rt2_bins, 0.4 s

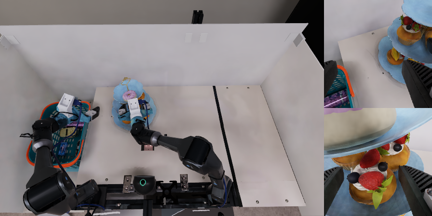R 405 103 151, 87 23 -44, 25 -97 -2, 78. L 367 313 208, 77 -33 -54, -40 -92 -1, 92. Camera -93 -30 935, 52 -1 -85, -2 -100 1

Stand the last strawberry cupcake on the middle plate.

0 128 128 128 128 128 128 42 128 128 128 128 128 128 5
